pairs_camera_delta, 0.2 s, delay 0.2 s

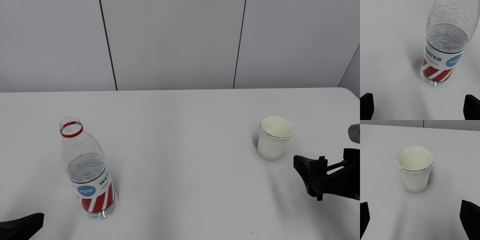R 243 65 406, -14 -18 97, 99 -9 13, 89. L -234 125 333, 33 -5 94, 92 22 -31, 88. Camera 446, 0 -77 -64

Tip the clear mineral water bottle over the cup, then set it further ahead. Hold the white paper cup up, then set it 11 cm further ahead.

R: position x=-20 y=-24 z=+76 rotation rx=+2.9 ry=-0.9 rz=-1.1 grip=-1 | L: position x=+38 y=+15 z=+15 rotation rx=-0.4 ry=+6.1 rz=+5.4 grip=-1
